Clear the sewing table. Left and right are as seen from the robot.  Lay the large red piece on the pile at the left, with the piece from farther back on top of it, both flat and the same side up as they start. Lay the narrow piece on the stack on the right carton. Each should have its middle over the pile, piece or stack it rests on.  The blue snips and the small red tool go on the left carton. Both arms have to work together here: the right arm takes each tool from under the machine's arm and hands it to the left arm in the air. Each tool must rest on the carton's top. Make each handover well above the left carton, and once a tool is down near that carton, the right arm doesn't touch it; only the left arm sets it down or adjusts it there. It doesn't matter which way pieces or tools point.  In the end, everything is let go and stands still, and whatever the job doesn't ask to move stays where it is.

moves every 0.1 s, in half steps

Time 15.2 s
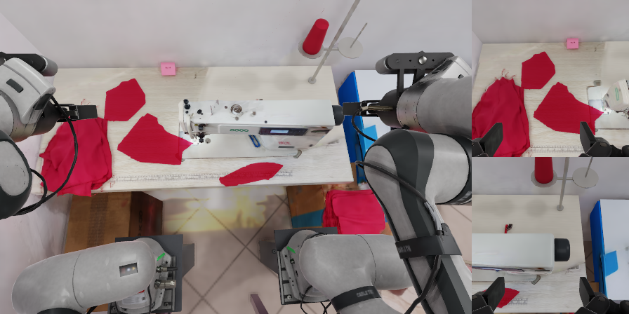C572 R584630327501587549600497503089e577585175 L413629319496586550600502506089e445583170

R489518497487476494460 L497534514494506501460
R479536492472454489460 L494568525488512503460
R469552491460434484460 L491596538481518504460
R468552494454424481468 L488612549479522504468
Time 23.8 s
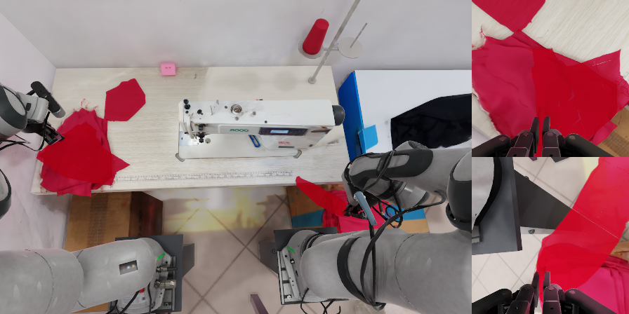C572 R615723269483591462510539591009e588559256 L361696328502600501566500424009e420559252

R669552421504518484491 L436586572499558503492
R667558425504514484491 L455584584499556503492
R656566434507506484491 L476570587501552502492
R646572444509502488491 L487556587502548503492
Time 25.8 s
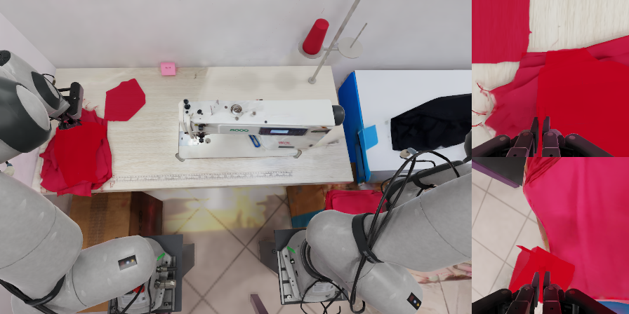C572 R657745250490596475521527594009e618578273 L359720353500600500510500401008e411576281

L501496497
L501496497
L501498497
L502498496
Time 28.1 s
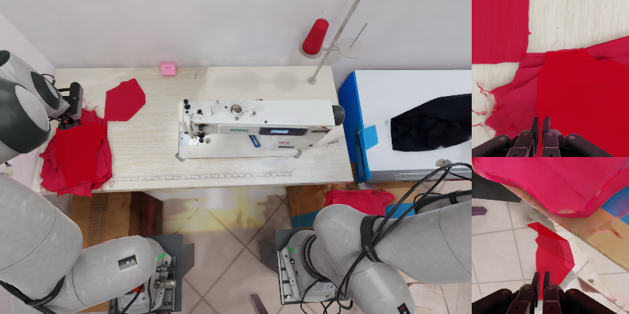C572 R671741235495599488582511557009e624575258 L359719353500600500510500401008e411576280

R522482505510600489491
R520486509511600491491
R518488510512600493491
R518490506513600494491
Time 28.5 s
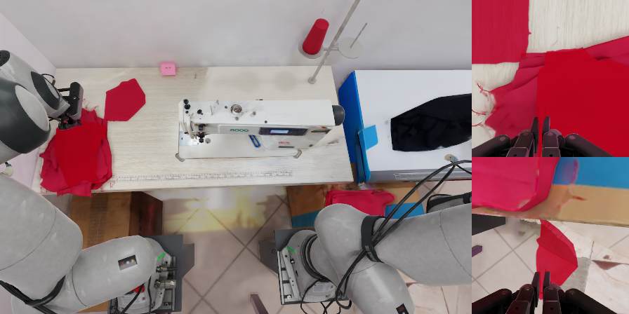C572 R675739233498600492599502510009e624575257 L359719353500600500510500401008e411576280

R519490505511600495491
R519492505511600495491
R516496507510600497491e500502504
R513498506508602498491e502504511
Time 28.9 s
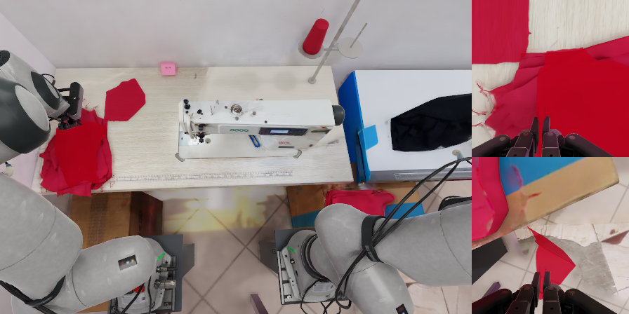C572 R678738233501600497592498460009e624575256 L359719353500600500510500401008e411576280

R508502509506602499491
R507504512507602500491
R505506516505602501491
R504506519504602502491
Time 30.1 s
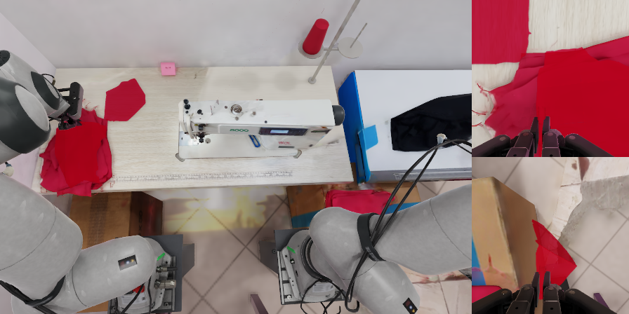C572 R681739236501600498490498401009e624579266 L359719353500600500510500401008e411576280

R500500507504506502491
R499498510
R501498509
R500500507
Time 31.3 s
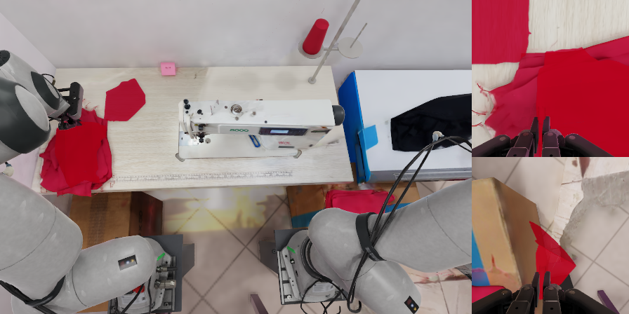C572 R681739237500600499487499401009e623580268 L359719353500600500510500401008e411576280

hold
hold
hold
hold
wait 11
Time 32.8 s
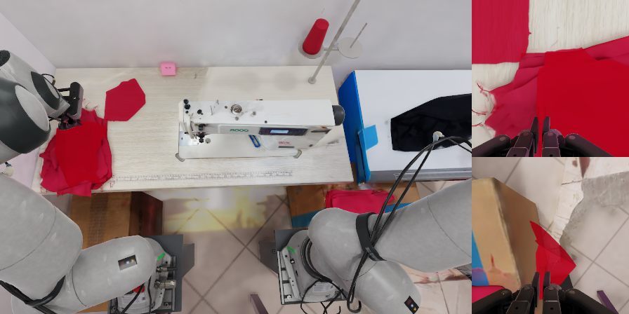C572 R681739237500600499488499401009e624580268 L359719353500600500510500401008e411576280

hold
hold
hold
hold
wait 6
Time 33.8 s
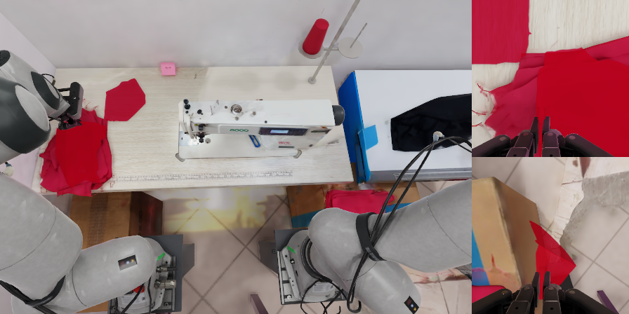C572 R681739237500600499488499401009e624580268 L359719353500600500510500401008e411576280

hold
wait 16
R475502517501498502491
R452506536500496504491
R430508554500494504491
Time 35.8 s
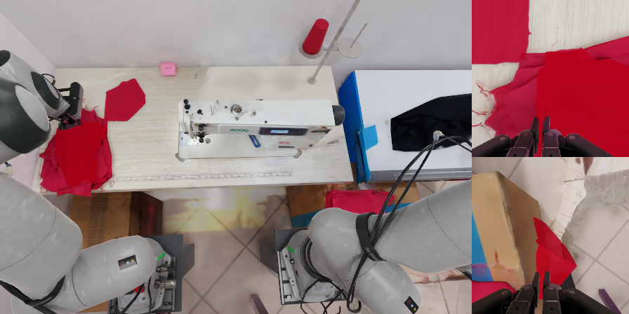C572 R678740240498600500489500401009e623579268 L359719353500600500510500401008e411576280

R418506561500494504491
R416504562498492504491
R418500557497492502491
R420500553495492503491
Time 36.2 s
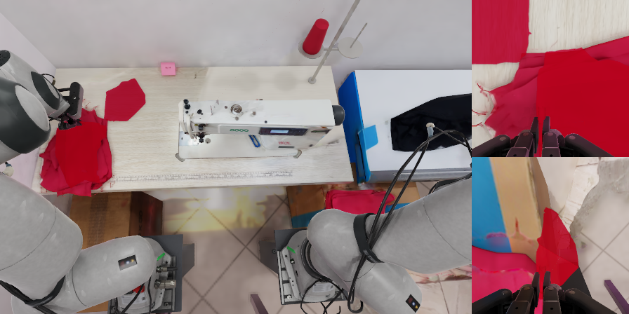C572 R666742251493600503493502400009e619577271 L359719353500600500510500401008e411576280

R419500551495494503491
R422500549495496503491
R424502548494496501491
R426500545494496501491
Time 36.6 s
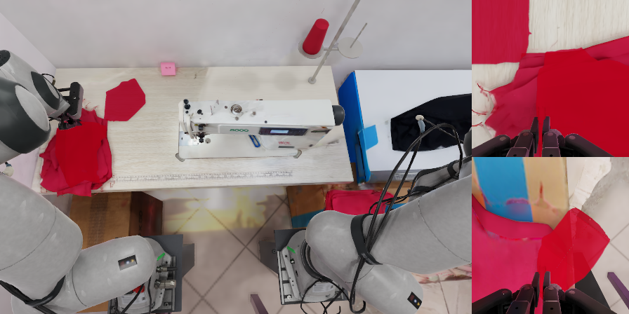C572 R654743261489599504498503400009e615576273 L359719353500600500510500401008e411576280

R430500542494494501491
R432500539497494502491
R436500537497494502491
R439500535497492502491
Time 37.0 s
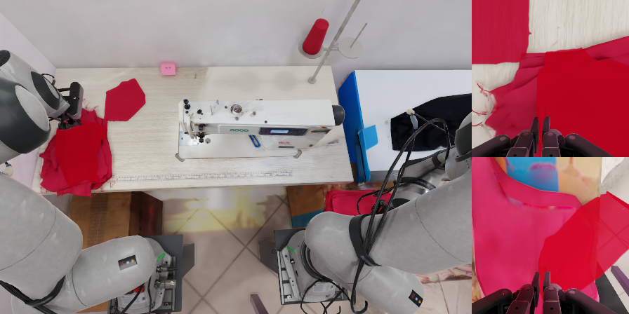C572 R644744269485599504504505400009e611575275 L359719353500600500510500401008e411576280

R443500532497490502491
R443500532497490502491
R443500532499490503491
R441502531499490503491
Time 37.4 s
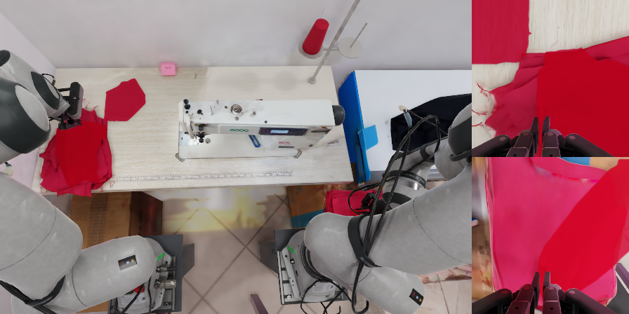C572 R635745276482598505510507401009e609574277 L359719353500600500510500401008e411576280

R441502531499488503491
R440502532500486504491
R440502532500484504491
R455500518499490503491
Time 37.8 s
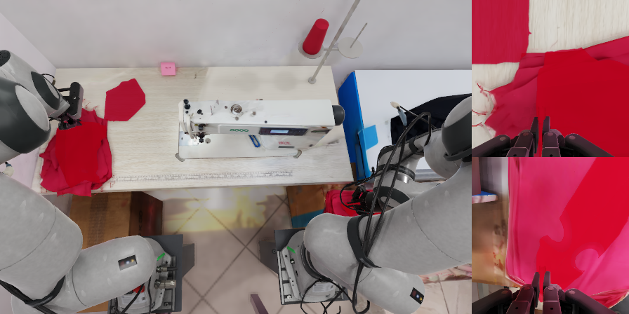C572 R627745282478597505516509402009e607574278 L359719353500600500510500401008e411576281

R471500506498494501491
R485500495
R492498491
R494498490
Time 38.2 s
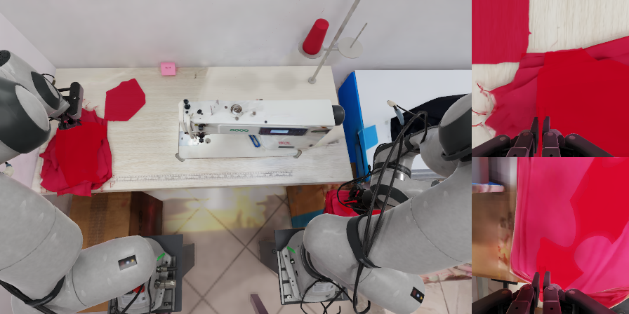C572 R625745284478597505518509402009e606574279 L359719353500600500510500401008e411576281

R494498490
R495498491
R498498492
R501498495
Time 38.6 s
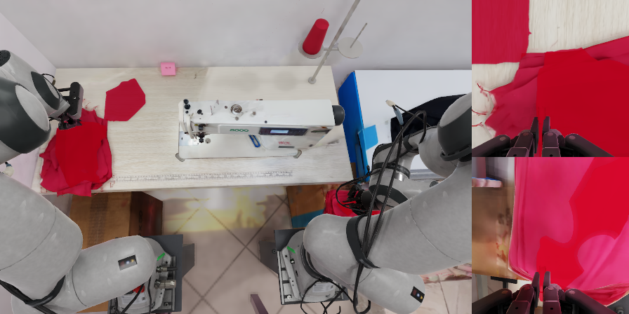C572 R624745283477597505518509402009e605574279 L359719353500600500510500401008e411576281

R504500495
R505500497
R505500497
R503500498
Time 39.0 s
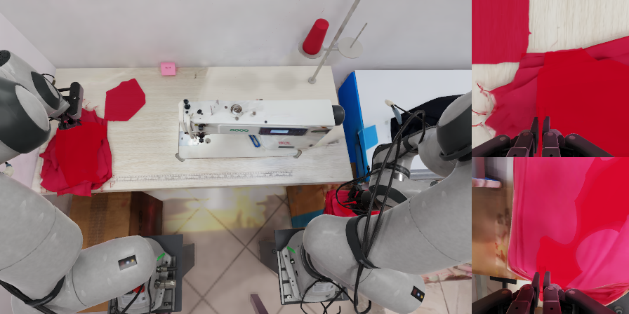C572 R624745282478597504518508402009e605574279 L359719353500600500510500401008e411576281

hold
hold
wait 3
R500502500500500500535 L500500500500500500536
R500502500500500500535 L500500500500500500536
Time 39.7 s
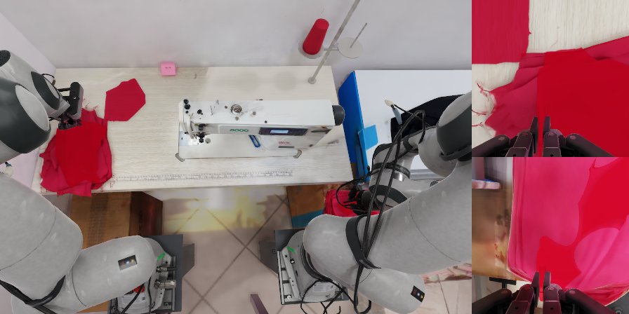C572 R625745282478597504518508402014e605574279 L359719353500600500510500401015e411576281

R500502500500500500535 L500500500500500500534
R500502500500500500525 L500500500500500500525
R500502500500500500516 L500500500500500500516
R500502500500500500506 L500500500500500500507
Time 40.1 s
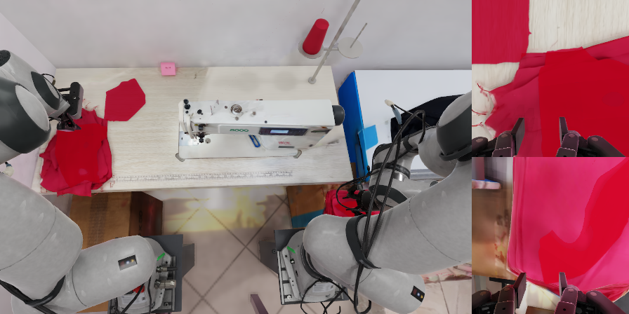C572 R625745282478597504518508402044e605574279 L359719353500600500510500401045e411576280

hold
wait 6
L519456512500494500500
L536410525500490500500
R504474500 L586412537500466500500
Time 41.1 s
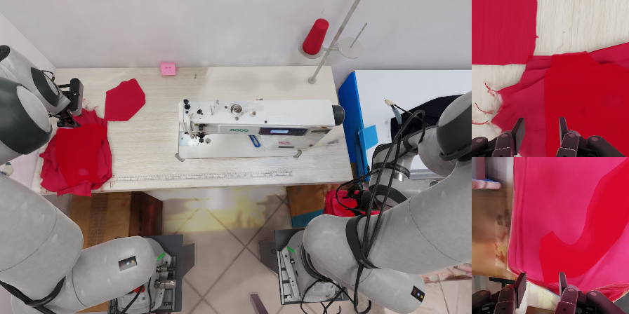C572 R625745282478598504518508402044e604573279 L361715356500600500515500401045e413575280

R512448500 L628426542500444500500
R518416503500498500500 L661458538500428500500
R517390509 L674486533499420498500
R510366520503494501500 L673504526499416498500
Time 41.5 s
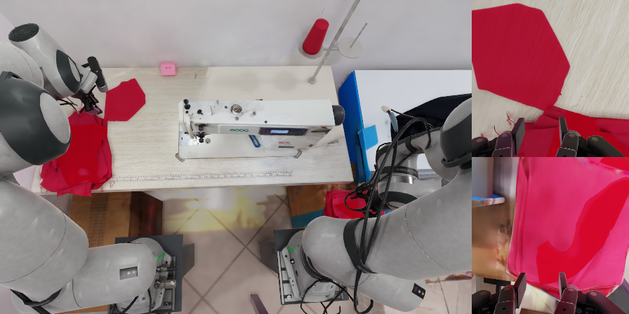C572 R631737282481598501522505403044e600568272 L383709365500600500548500412045e423571279

R504352526503490501500 L666508523499414498500
R501344529503486501500 L629542516500428500500
R501340529503484501500e420442279 L595578510502444499500
R506338525502482499500e420462291 L549592503502464499500
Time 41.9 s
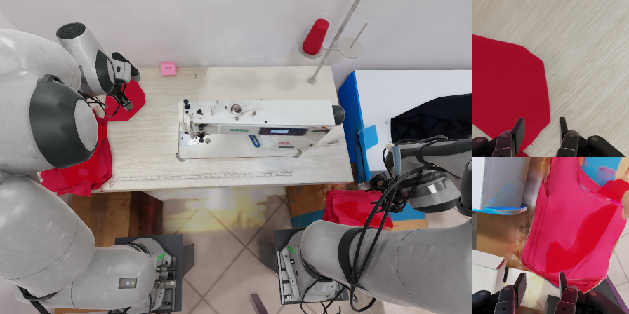C572 R636718286484599499533504406044e590558251 L404714369499600498575499433045e430573282

R512338521499482498500 L518592499503478498500
R507382508499490498500 L503564501505488497500
R504426495 L503532505505494497500
R500466484494500501500 L506508510507496496500
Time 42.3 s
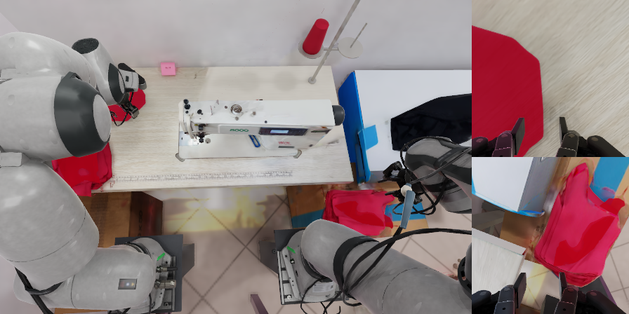C572 R638701291486599502540507408044e582556231 L404724367498600497578500438045e431577287

R496490479489502502500 L507498512507496496500
R495498477488502503500 L507496512507496496500
R495500477488502503500 L508498509507496496500
R499498482492504502500 L509498506504498495500
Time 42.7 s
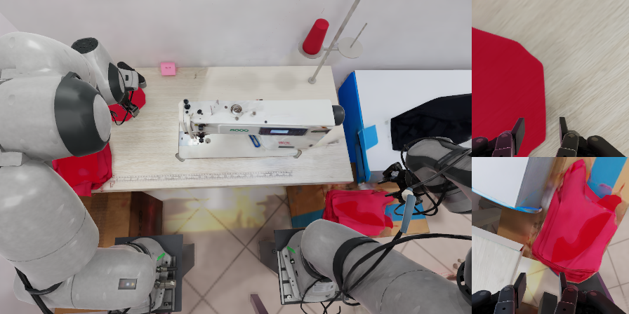C572 R637701289485599499540505408044e581556230 L405724369499600499579500439045e431578287

R503496489494502501500 L508500502
R504496495 L503500498
R504496500
R504498502
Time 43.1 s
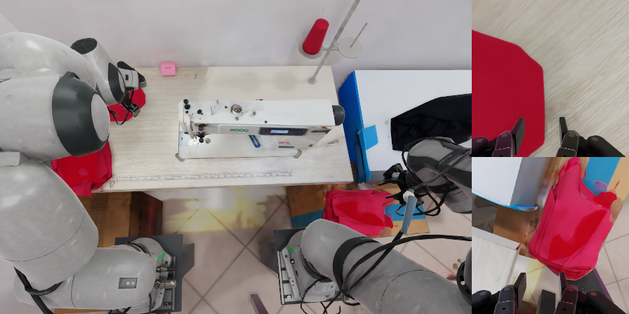C572 R637700288484599497539503408044e581556230 L405724369500600500580500439045e431578287

hold
L502498496
L502498496
L502498496
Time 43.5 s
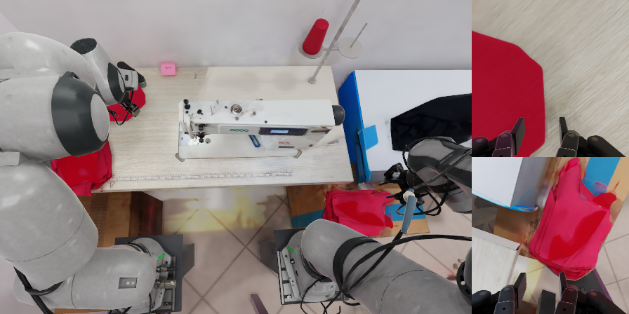C572 R637700288485599497539503408044e581556230 L405724369500600500579500439045e431578287

hold
hold
hold
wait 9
R480462533494484501494
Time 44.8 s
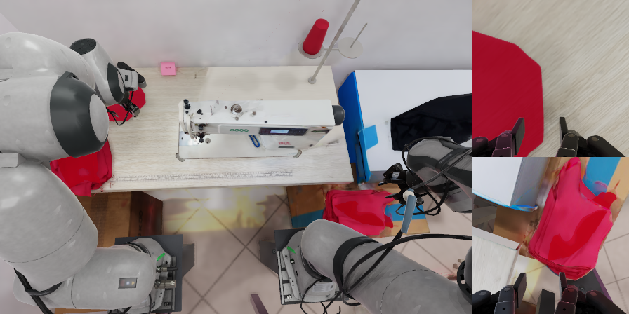C572 R637700288484599496540503408043e581556231 L405724369500600500579500439045e431577287

R459424567485468507494
R441390596479454508500
R433370613476448507500
R431366614476448507500
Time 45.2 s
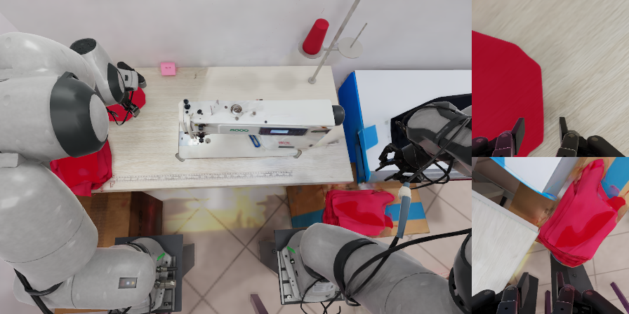C572 R628686301483597482560495420038e580555233 L405724369500600500579500439045e431577287

R429370611476450507500
R424380609477450509500
R419392610478450511500
R407408613479448512500
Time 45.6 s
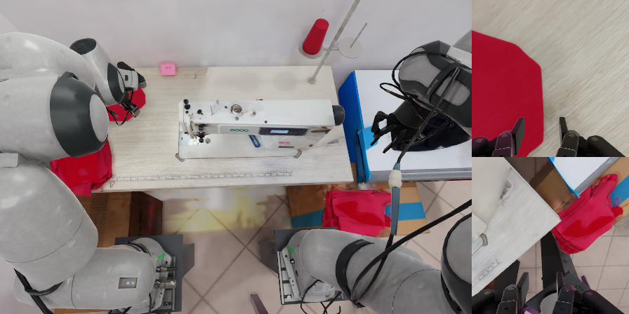C572 R615667317488594467579489439038e579555239 L406724369500600500579500439045e431577287

R399420615482448513500
R387436615487448513500
R380446615491450512500
R371460608498452513500
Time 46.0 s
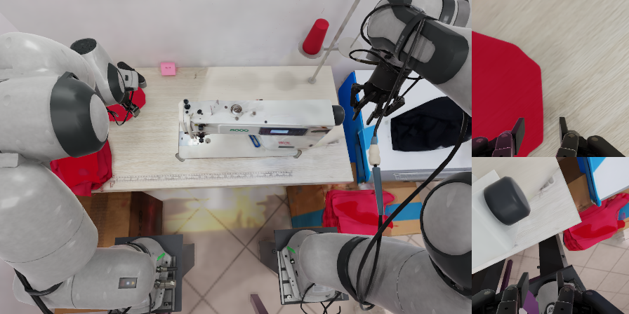C572 R597657334495591460592489463038e577556250 L406724369500600500579500439045e431577287

R364470603503454512500
R358480598505456511500
R354486595507458512500
R352492592509460511500
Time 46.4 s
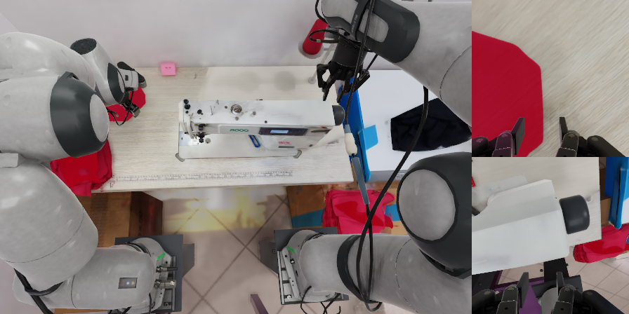C572 R575653348501593463598492484038e573558259 L406724369500600500579500439045e431577287

R352494595510462513500
R351496597512462512500
R349498603513462511500
R350502607514460512500
